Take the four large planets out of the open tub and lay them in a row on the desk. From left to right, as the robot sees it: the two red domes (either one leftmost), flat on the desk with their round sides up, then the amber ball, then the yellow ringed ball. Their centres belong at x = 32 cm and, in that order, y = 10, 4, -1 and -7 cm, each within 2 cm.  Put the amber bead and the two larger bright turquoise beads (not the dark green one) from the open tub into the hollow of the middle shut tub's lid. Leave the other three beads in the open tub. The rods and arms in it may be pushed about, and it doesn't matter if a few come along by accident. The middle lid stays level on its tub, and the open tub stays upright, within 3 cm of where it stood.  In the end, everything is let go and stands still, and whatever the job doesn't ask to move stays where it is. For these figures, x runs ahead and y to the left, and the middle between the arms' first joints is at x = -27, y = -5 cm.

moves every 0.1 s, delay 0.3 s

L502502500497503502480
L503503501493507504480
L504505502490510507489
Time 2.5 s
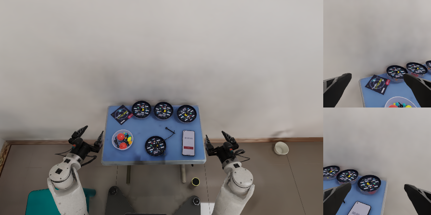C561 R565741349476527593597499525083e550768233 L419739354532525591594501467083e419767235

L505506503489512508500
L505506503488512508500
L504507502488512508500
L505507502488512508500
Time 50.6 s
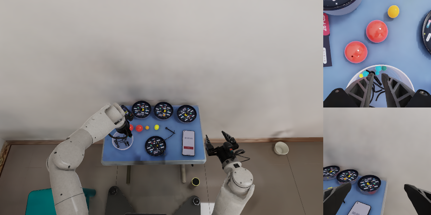C561 R565741349476527593597499525083e550768233 L451790370517598504565492425013e413691303

L499504502
L499506501
L500505499
L501505500
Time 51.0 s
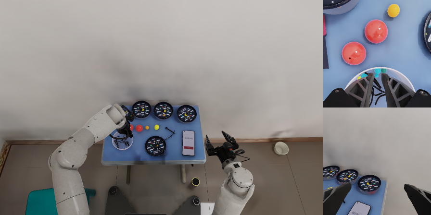C561 R565741349476527593597499525083e550768233 L452792370517598504565492425013e414691304

L501506500e508499503
L501506500e509498503
L499503501
L500503501
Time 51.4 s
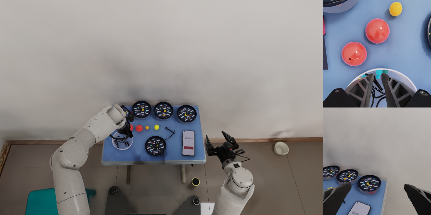C561 R565741349476527593597499525083e550768233 L452794370517598504565491425013e415691304

L501505500
L501507500
L501505500
L500504500
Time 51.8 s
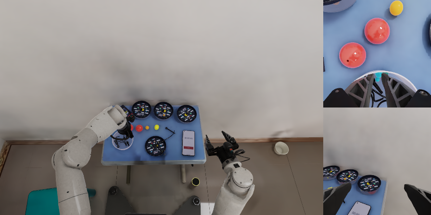C561 R565741349476527593597499525083e550768233 L453796370517598504565492425013e417691305

L500504500e507499502
L500504500e508499502
L499503501
L499503501
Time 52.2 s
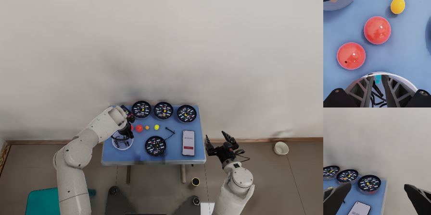C561 R565741349476527593597499525083e550768233 L453798370518598504565491425013e418692305

L500504500
L500504500
L500505499
L500504498499500501494
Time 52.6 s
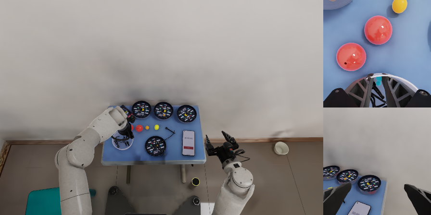C561 R565741349476527593597499525083e550768233 L453799371517598504565492425013e420692306

L499502499499500501494
hold
L499501499
L500501499
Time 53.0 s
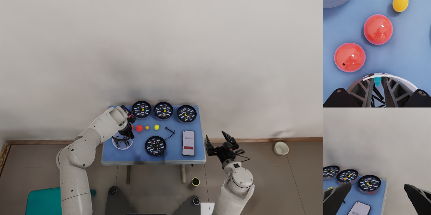C561 R565741349476527593597499525083e550768233 L453799371517598504565491425011e421693306

L500499499500500500504
L500496500
L500494500
L500495500
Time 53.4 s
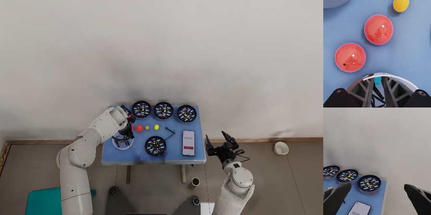C561 R565741349476527593597499525083e550768233 L453800371517599503565492425011e421693306

L500495500
L500494500e503492500
L500493500e504491500
L500495500
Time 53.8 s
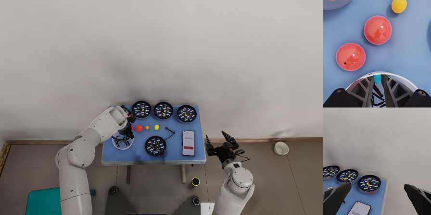C561 R565741349476527593597499525083e550768233 L453798371516599504565492425011e421691306

L501495500
L501495500
L501494500
L500495500
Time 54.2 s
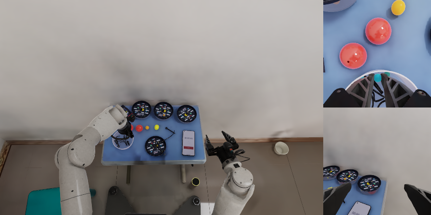C561 R565741349476527593597499525083e550768233 L453796371517599504565492425011e421689306

L500495500
L499495499
L499494499
L500495500
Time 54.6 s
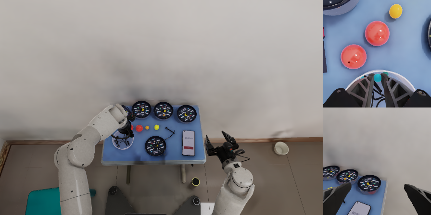C561 R565741349476527593597499525083e550768233 L453794371517599504565492425011e421688305

L500498500
hold
Le504497500
Le504497500
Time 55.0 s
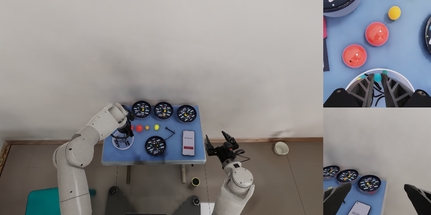C561 R565741349476527593597499525083e550768233 L453792371517599504565492425011e421687305

hold
hold
hold
hold
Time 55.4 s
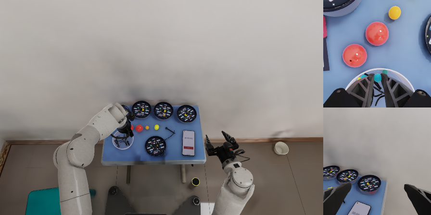C561 R565741349476527593597499525083e550768233 L453792371517599504565492425011e421686305

L500489500
L500479500
L510484510504497499500
L519495518508495497500
L526498520510495496500
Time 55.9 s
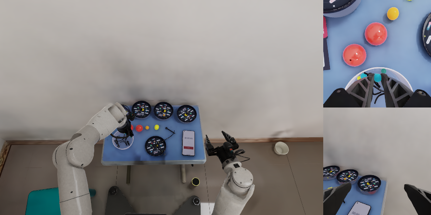C561 R565741349476527593597499525083e550768233 L453788371517599504565492425011e421685305

L527498522511495497500
L525498519509495497500
L525498519509495497500
L526498522511495497500
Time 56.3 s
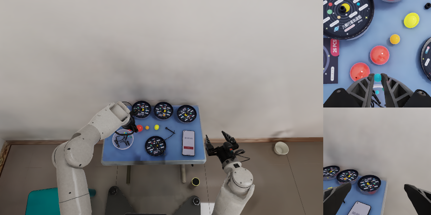C561 R565741349476527593597499525083e550768233 L462785380520596520571500430011e422684305

L525498520510495496500
L524498520509495496500
L525497524510494497500
L525497521510495497500
